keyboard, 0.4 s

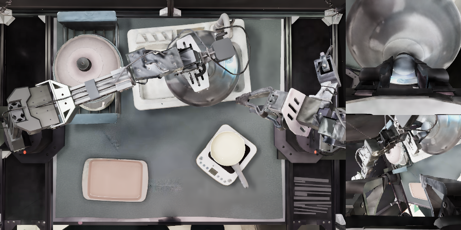R 157 543 29, -65 70 30, 63 71 -31, 54. L 90 777 157, 35 93 12, -34 1 94, 32. Camera 959, 1 100 2, 100 -1 0

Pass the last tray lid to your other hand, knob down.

L> a22 r20 s32 k8 e9 l1 x32
